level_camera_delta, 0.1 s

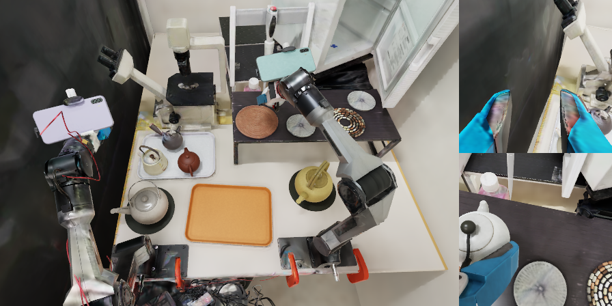R 145 639 631, 3 73 68, 98 -16 13, 80. L -406 593 480, -33 49 81, 93 3 36, 56. Camera 905, -1 84 54, 100 1 0

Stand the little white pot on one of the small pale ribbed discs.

R542490513502513501459 L500500500500500500501
